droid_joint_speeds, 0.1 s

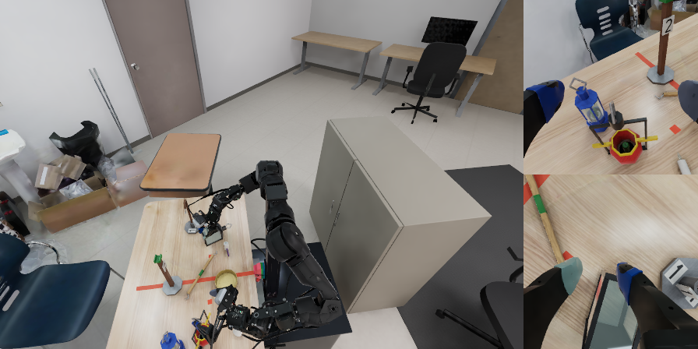R joints 10 42 -29 95 33 12 -34, 316 -157 121, 51 30 -81, 63 -77 12, 34. L joints 39 -40 -24 111 -27 -26 -10, 273 231 269, 89 -41 -19, -44 -87 -19, 100. Camera 123 560 1116, -10 -74 -66, -99 13 0

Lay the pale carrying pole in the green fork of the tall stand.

[1.01, -1.09, -0.84, -1.19, -0.07, 0.60, -0.97, 0.66, 0.00, 0.00, 0.00, 0.00, 0.00, 0.00, 0.00, 0.00]
